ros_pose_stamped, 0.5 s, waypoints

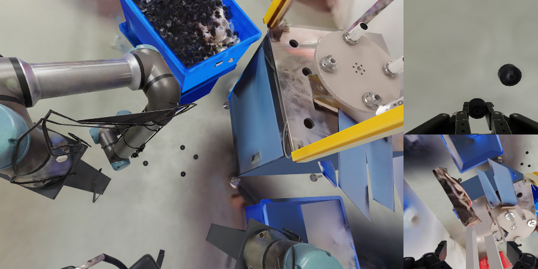R 270 -707 1165, 48 2 -87, 0 100 3, 88. L 211 244 20, -27 -20 -94, 59 -81 0, 28. Camera 0 0 1249, 37 -4 -93, 37 -91 19
right_pose: {position: {x: 0.2696, y: -0.7074, z: 1.1647}, orientation: {x: 0.003, y: 0.968, z: 0.013, w: 0.250}}
right_gripper: {position: 0.0876}
left_pose: {position: {x: 0.2111, y: 0.2442, z: 0.0197}, orientation: {x: 0.937, y: 0.305, z: -0.163, w: 0.053}}
left_gripper: {position: 0.0277}

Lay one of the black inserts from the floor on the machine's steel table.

left_pose: {position: {x: 0.2565, y: 0.1669, z: 0.1904}, orientation: {x: 0.916, y: 0.362, z: -0.159, w: 0.063}}
left_gripper: {position: 0.0002}
